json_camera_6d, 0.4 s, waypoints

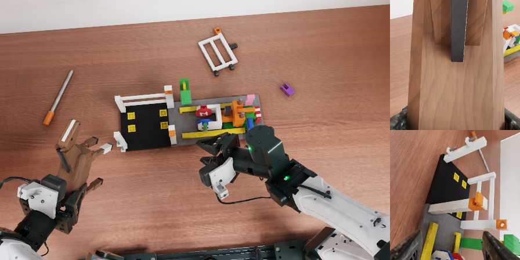R 20 54 788, -83 -14 55, -22 -82 -54, 49. L -265 115 689, 32 -63 71, 93 35 -11, 52. Camera 910, 1 -33 -94
{"right": {"position": [0.020, 0.054, 0.788], "rotation": [-0.520, 0.562, -0.643, -0.217, -0.815, -0.537], "gripper": 0.049}, "left": {"position": [-0.265, 0.115, 0.689], "rotation": [0.178, -0.693, -0.699, 0.929, 0.352, -0.112], "gripper": 0.052}}

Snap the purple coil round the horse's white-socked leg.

{"right": {"position": [0.113, -0.037, 0.806], "rotation": [-0.638, 0.111, -0.762, 0.140, -0.956, -0.256], "gripper": 0.048}, "left": {"position": [-0.265, 0.115, 0.690], "rotation": [0.177, -0.691, -0.700, 0.930, 0.351, -0.112], "gripper": 0.038}}
